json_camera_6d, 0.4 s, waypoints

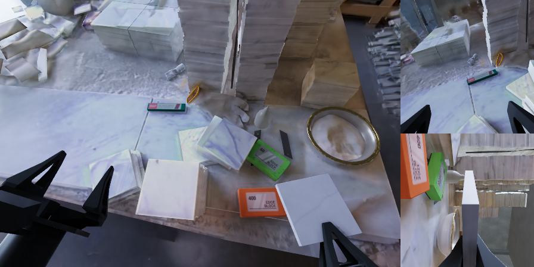R 209 158 303, -15 -84 53, -7 -52 -85, 11. L -188 52 302, 24 -78 58, 94 33 6, 80. Camera 448, -7 -48 -88
{"right": {"position": [0.209, 0.158, 0.303], "rotation": [-0.986, 0.167, -0.020, -0.072, -0.524, -0.849], "gripper": 0.011}, "left": {"position": [-0.188, 0.052, 0.302], "rotation": [0.233, -0.529, -0.816, 0.943, 0.329, 0.055], "gripper": 0.080}}

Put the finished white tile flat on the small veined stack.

{"right": {"position": [0.160, 0.107, 0.290], "rotation": [-0.867, 0.465, -0.177, -0.089, -0.496, -0.864], "gripper": 0.000}, "left": {"position": [-0.177, 0.062, 0.300], "rotation": [0.439, -0.242, -0.865, 0.804, 0.536, 0.258], "gripper": 0.069}}
